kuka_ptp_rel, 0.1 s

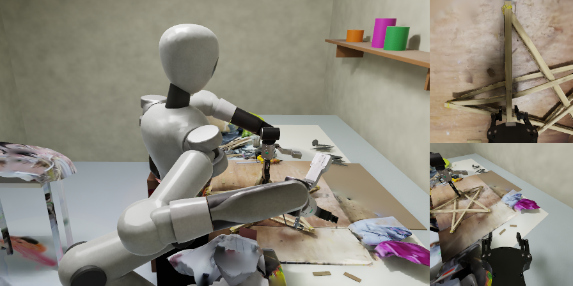R joints -70 31 82 -126 49 34 54, 254 -437 276, 75 31 -58, 38 -93 -1, 69. L joints -88 15 115 -54 -127 68 21, 504 131 58, -2 1 -100, -48 -88 0, 37. Camera -434 -1036 818, 46 82 -35, 87 -49 0

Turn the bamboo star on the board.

L: PTP_REL {A1 -0.69, A2 -0.54, A3 1.78, A4 0.21, A5 -0.09, A6 -0.41, A7 -1.44}
L: GRIP(23.6)
